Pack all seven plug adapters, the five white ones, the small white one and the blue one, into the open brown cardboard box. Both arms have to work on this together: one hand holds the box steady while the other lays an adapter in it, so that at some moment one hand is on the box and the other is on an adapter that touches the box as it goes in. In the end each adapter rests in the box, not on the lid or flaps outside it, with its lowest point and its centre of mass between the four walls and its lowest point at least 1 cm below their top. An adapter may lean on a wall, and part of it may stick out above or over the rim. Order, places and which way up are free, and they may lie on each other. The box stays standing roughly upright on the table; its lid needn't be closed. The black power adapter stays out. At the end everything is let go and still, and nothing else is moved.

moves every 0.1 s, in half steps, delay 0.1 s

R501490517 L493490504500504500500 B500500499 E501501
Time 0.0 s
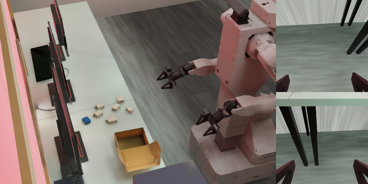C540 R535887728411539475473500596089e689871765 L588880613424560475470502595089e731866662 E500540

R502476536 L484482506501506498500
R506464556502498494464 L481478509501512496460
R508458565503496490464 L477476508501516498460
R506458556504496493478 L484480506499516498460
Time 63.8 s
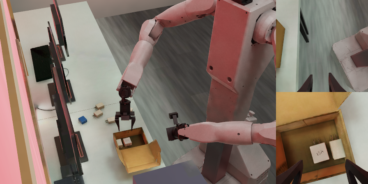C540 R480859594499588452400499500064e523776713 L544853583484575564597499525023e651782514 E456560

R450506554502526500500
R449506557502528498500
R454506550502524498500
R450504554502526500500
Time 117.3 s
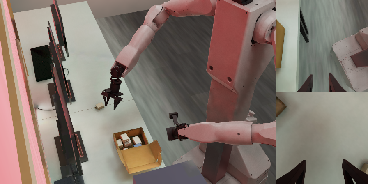C540 R457859642475589461416500554055e533766738 L544853583484575564597499525023e651782514 E456560

R485506561504522496500
R478504568504528498500
R481502560504524500500
R483510558504524498500e503484514
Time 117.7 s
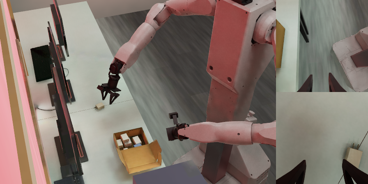C540 R451859653469589468427499569055e536765742 L544853583484575564597499525023e651782514 E456560

R479514562502528496500e503488510
R475506556504522498500
R470514549504518500500
R475524534502516498500
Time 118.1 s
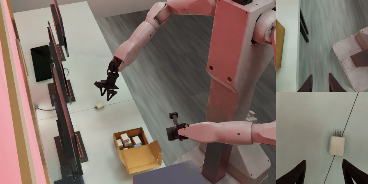C540 R448862664466591475439500579055e538764743 L544853583484575564597499525023e651782514 E456560

R474524530500514498500
R479518518498512500500
R483508513500508500500
R486508505e489498491
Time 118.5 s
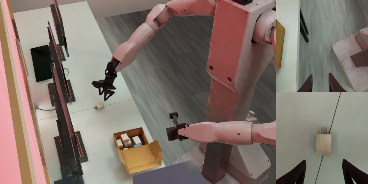C540 R444867670465591479446499584055e538767742 L544853583484575564597499525023e651782514 E456560

R488510501e487496491
R488508499
R486506501500502500500
R486506499
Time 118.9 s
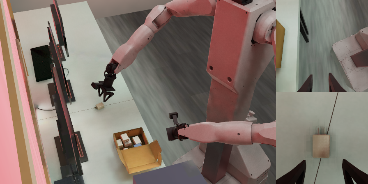C540 R442870671465591479447499585055e537768740 L544853583484575564597499525023e651782514 E456560

R488506495498502500500
R496510496
R500506498
hold
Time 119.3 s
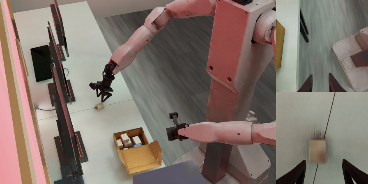C540 R440871671465591479449499586055e536769738 L544853583484575564597499525023e651782514 E456560

R498496498
R498496500
hold
hold
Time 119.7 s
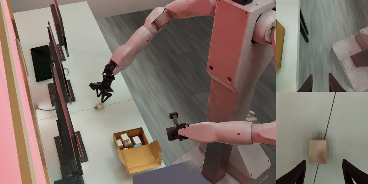C540 R440871670465591479449500586055e536770737 L544853583484575564597499525023e651782514 E456560

hold
R501508490
R502520478502498502500
R498532474
R494536474
R489530485
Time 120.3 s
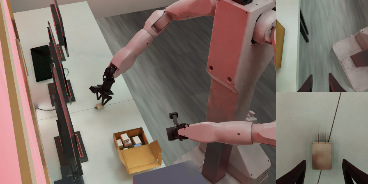C540 R440876668464591480447498585055e536773734 L544853583484575564597499525023e651782514 E456560

R485520489
R489512491
R494508495
R497504494498498500495
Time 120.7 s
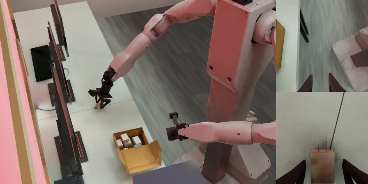C540 R438880666464591480448498585055e536776729 L544853583484575564597499525023e651782514 E456560

R500500498500498500495
R500498498500500500490
R500498500500500500490
R500498498500500500490
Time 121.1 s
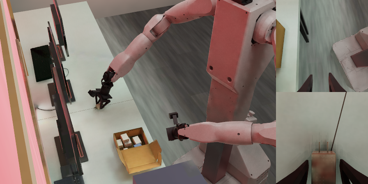C540 R438881666464591479447499585044e535777729 L544853583484575564597499525023e651782514 E456560

R500498500500500500490
R500498498500500500490
R502498500500500500490
R502498500500500500495
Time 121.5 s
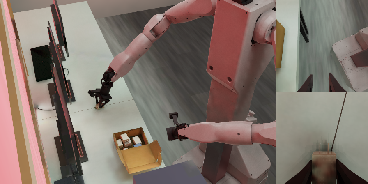C540 R437881666464591479447499585034e535777729 L544853583484575564597499525023e651782514 E456560

R502498500500500500495
R500480500500500500495
R500460500500500500505
R505428494500496500500
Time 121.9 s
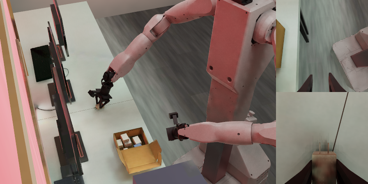C540 R438881665464591479447499585034e535777729 L544853583484575564597499525023e651782514 E456560

R504406500502492502500
R520408478502476502500
R539422459502464502500
R552454445500462500500
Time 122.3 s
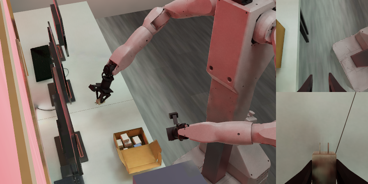C540 R441864660466591475438499579034e534768736 L544853583484575564597499525023e651782514 E456560

R550474448500466500500
R537490461502476500500e484476501
R536490455500476502500e482480498
R531480445498470502500
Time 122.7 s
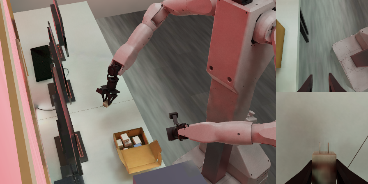C540 R453863650475592469422500563034e531763739 L544853583484575564597499525023e651782514 E456560

R518476452498474504500
R522480452498476504500
R536488447498472502500
R540492452500474500500
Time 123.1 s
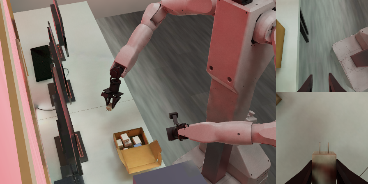C540 R459861641480591465412499547034e529762737 L544853583484575564597499525023e651782514 E456560

R534490451500474500500
R535488445498472502500
R527484445496476502500
R539490440496474500500
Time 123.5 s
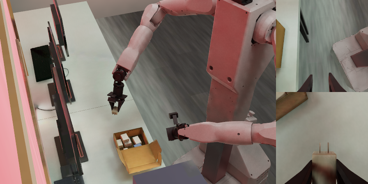C540 R466861633487592462405499530034e527762735 L544853583484575564597499525023e651782514 E456560

R543494442498470500500
R536490447498476500500
R533486441498476500500
R539490440498470500500
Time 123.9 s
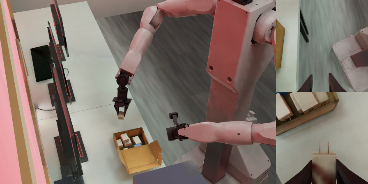C540 R475862623495592461401500512034e525764731 L544853583484575564597499525023e651782514 E456560

R533488445498474502500
R537488441496474500500
R543490440498472500500
R534490447498476500500
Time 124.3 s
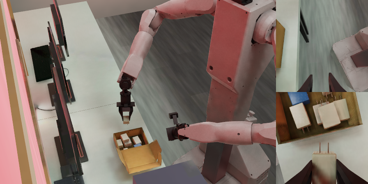C540 R483862614503592460400500493034e522766725 L544853583484575564597499525023e651782514 E456560

R531490445496480500500
R530494451498482500500
R528496455498486500500
R527496460498488500500
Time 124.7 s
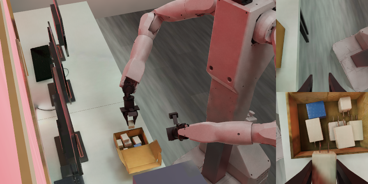C540 R490862605509592461402500479034e521769720 L544853583484575564597499525023e651782514 E456560

R518496472498490500500
R512500481
R507502483
R509506487
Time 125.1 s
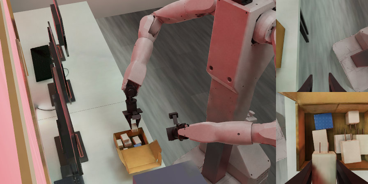C540 R493862600511591461404500473034e520771716 L544853583484575564597499525023e651782514 E456560

R511506487
R509504487
R507504487500498502500
R507504489
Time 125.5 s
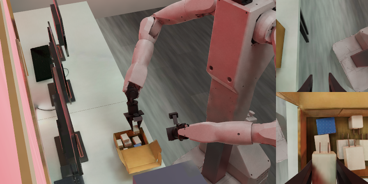C540 R496863598512591460404500473034e521772715 L544853583484575564597499525023e651782514 E456560

R505500492
R500496496
R496496500
R496496500
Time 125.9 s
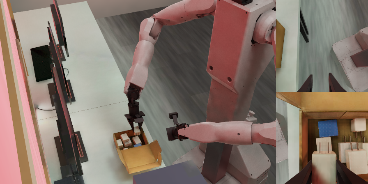C540 R497864596512591460404500472034e521773714 L544853583484575564597499525023e651782514 E456560

R496496500
R496496500
R498496498
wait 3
R498514500
R498530500500500498500
R502542500
R510542495
R510534495
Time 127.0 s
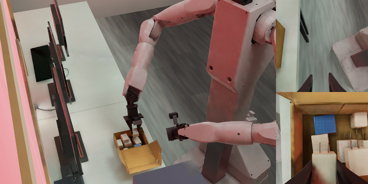C540 R495870597511591461404500473034e521775712 L544853583484575564597499525023e651782514 E456560

R508528495
R506520499
R506516499
R508510499500500498514
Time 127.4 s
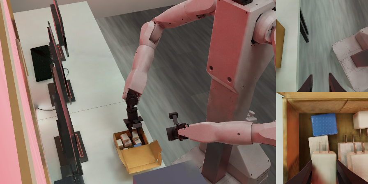C540 R494874596511591461404500473034e522777710 L544853583484575564597499525023e651782514 E456560

R508506499500500498509
R508502499500498498505
R508502501
R506502501
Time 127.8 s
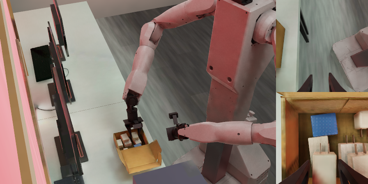C540 R494875596511591460404500472043e522777709 L544853583484575564597499525023e651782514 E456560

R506502501
R504490500
R504482500
R502466502
R500452500
R497438506
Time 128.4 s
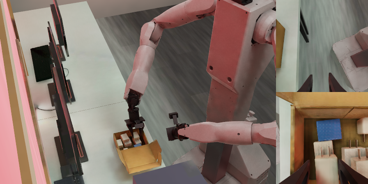C540 R497872595513591460404501471043e522777710 L544853583484575564597499525023e651782514 E456560

R491428509498502502500
R489410513e491464541
R490402519496500500500
R492426545
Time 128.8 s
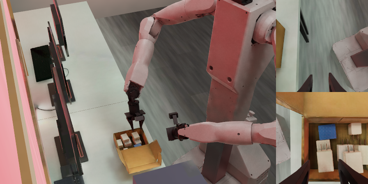C540 R496857595512590458404499471043e520771716 L544853583484575564597499525023e651782514 E456560

R496460573500500498500
R499482582
R497492581500502498500
R496492569
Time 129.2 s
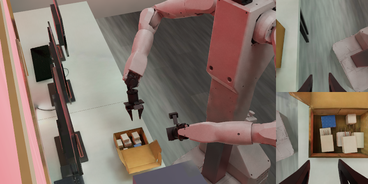C540 R496849606513589457404501472043e520763726 L544853583484575564597499525023e651782514 E456560

R495496563
R498498552
R497496536
R496496528498500500500
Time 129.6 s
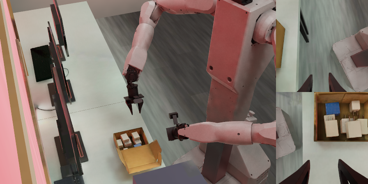C540 R496849617513589457404501472043e521757734 L544853583484575564597499525023e651782514 E456560

R496496524
R498498524
R498496522
R498494518
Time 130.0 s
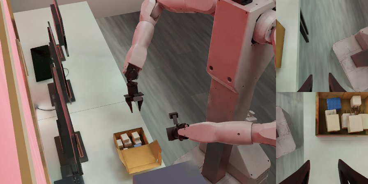C540 R496849621513589456404501472043e522754737 L544853583484575564597499525023e651782514 E456560

R496494518
R496496518
R497496514
R499496508
